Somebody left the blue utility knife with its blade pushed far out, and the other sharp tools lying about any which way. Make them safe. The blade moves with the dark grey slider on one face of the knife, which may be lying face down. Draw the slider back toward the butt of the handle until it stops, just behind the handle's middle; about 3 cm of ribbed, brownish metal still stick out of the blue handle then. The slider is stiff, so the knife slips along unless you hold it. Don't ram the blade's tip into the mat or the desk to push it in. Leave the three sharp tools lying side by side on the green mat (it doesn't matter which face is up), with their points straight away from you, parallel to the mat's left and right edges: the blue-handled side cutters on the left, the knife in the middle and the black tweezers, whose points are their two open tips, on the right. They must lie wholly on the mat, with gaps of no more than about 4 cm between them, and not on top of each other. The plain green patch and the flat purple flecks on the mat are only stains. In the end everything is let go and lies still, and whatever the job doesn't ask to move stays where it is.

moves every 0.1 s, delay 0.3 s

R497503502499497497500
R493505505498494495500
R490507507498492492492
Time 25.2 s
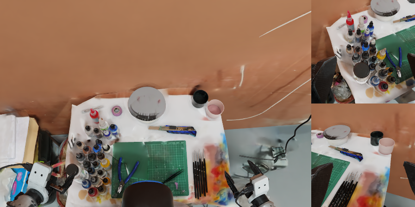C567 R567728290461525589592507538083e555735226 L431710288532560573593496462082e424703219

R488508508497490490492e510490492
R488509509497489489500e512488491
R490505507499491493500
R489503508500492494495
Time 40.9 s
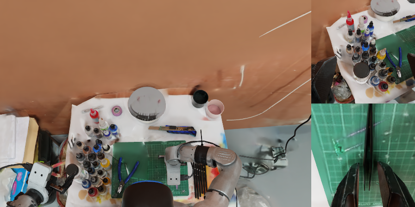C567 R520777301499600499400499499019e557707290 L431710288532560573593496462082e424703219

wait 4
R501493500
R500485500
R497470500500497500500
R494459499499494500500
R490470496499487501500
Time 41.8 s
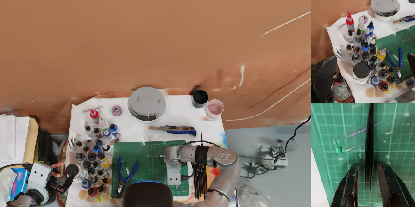C567 R521774302500600499400500498019e557705290 L431710288532560573593496462082e424703219

R487485493498481501500
R486496494499478500500
R487497498500478500500
R489499499501478500500
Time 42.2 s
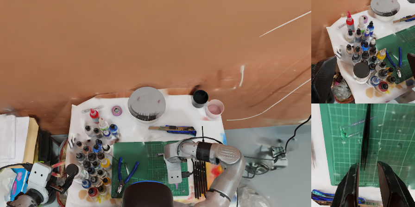C567 R518766301500600498401499485019e556701291 L431710288532560573593496462082e424703219

R489499499501478500500e487503505
R489499499501477500505e486503505
R487497500501478500505
R488498499501478500500
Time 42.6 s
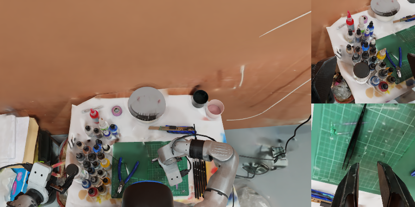C567 R512766299500600498411499455020e551701294 L431710288532560573593496462082e424703219

R487498500501478500500
R488498500501478500500
R488497500501478500500
R488497500501478500500
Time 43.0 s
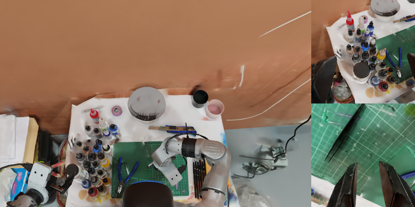C567 R507766298500600497424498435024e545701295 L431710288532560573593496462082e424703219

R488498500501478500500
R488498500501478500500
R488498501501478500500
R488497501502478500505
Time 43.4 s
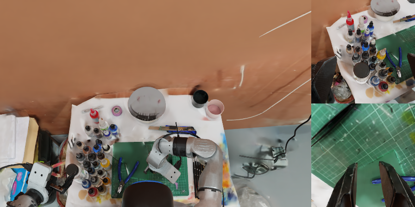C567 R501766296500600497449497414024e538701296 L431710288532560573593496462082e424703219

R488497501502478500505
R488497501502478500500
R488498502502478500500
R488498503502478500500
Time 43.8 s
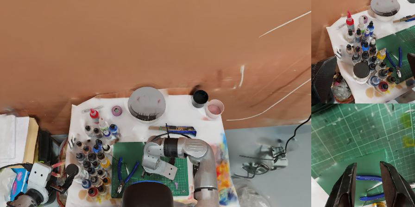C567 R496766294500600496474497403028e532702296 L431710288532560573593496462082e424703219

R488497503502478500500
R487497502503478500500e483482499
R487498501503478500500e482478499
R488501499501478500500
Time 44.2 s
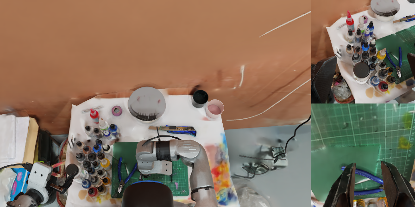C567 R492766293500600496498496400028e527700296 L431710288532560573593496462082e424703219

R488502498500477500500
R488501500501477500500
R488500500502478500500e483481494
R492500501501486500500e487483495
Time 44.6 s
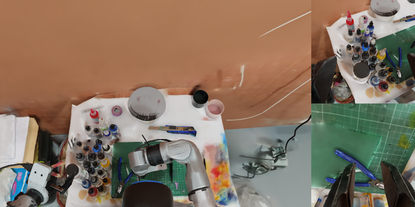C567 R486766292501600497528497404028e520694294 L431710288532560573593496462082e424703219

R493501500500487500500
R494502499499487500500
R492500502502486501500
R492499504502487501500e488487493
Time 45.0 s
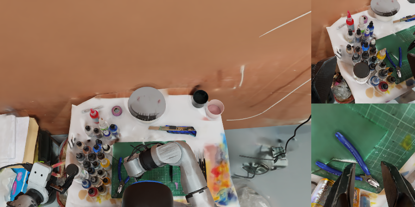C567 R483766290502600497548496412028e515690292 L431710288532560573593496462082e424703219

R492499503502487501500e486485491
R493500501500489500500
R496501501499492500500
R495499503501492500500
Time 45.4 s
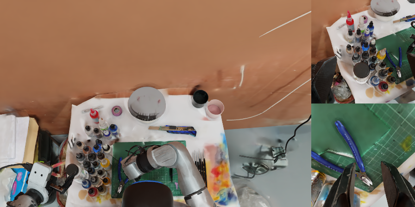C567 R480766289501600499563498422028e512687291 L431710288532560573593496462082e424703219

R494498506503491501500e490491492
R494499505502491501500e489490491
R495499504501493501500
R495500504500494500500
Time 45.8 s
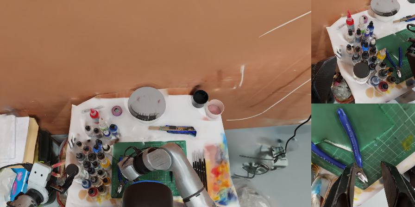C567 R478766288502600498570498429028e509685289 L431710288532560573593496462082e424703219

R496501505501495500500
R497502507502497500500e491497493
R499503508503498501500e490496492
R499504506
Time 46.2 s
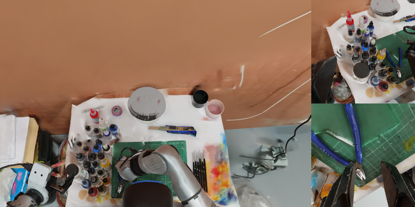C567 R477766287501600496577497436028e506684286 L431710288532560573593496462082e424703219

R499505507501501501500
R499503507
R499501507e495498495
R500500507e495497495
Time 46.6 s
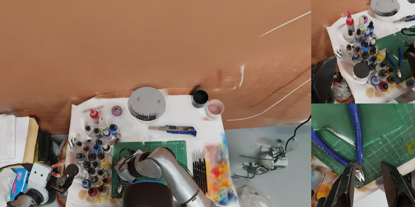C567 R476768287501600497579497439028e503683284 L431710288532560573593496462082e424703219

R500499507
R500498508
R500498508
R500498507
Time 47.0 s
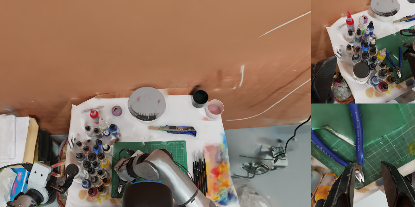C567 R476769286502600497579496439028e502683283 L431710288532560573593496462082e424703219

R500499505
R500499503
hold
hold
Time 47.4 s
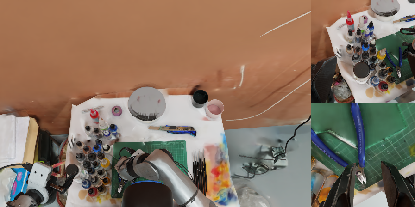C567 R476768288501600498578498438028e502683283 L431710288532560573593496462082e424703219

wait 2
R499502500
R499504501
R499505501
R500507499e492503493
R499507499e491503492
